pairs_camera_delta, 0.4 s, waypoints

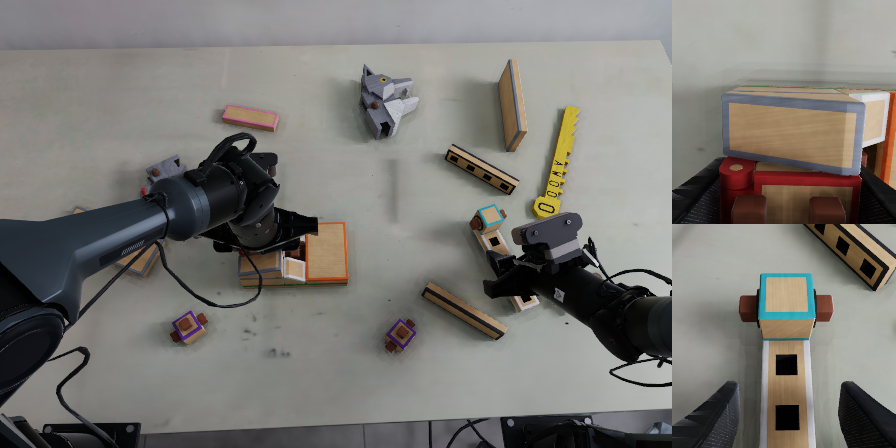R 261 43 724, -26 -29 92, 94 -29 17, 52. L -109 25 709, -4 30 95, 100 -2 5, 63. Camera 717, 2 -44 -90

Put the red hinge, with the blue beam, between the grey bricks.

R: position x=+0 y=+0 z=+0 rotation rx=+0.1 ry=+0.0 rz=+0.0 grip=+1 | L: position x=-2 y=+6 z=+8 rotation rx=-0.8 ry=-0.5 rz=+0.0 grip=-41
